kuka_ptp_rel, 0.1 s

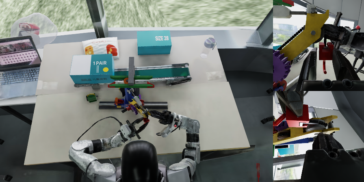R joints -36 -30 -10 13 -33 -78 15, 279 -50 226, 25 93 27, -21 -22 95, 0. L joints -60 61 -92 -21 -47 -45 21, 248 -27 187, 50 -82 26, -85 -52 0, 22. Camera -30 8 1063, 45 0 -90, -3 -100 -2

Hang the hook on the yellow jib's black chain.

L: PTP_REL {A1 -0.24, A2 -0.43, A3 0.09, A4 0.41, A5 -0.28, A6 0.13, A7 -0.14}
L: GRIP(0.0)
